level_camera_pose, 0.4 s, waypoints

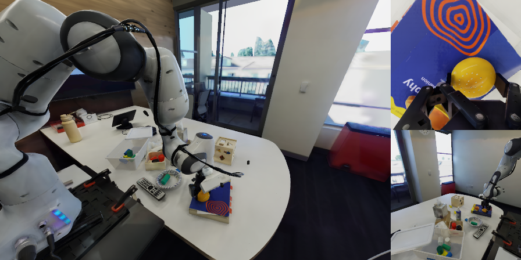R 31 592 473, -1 100 0, -87 0 -49, 72. Camera 643, 0 43 90, 100 1 0
R508648368499600500413500451072

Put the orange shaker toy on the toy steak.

R508644368499600500413500451032
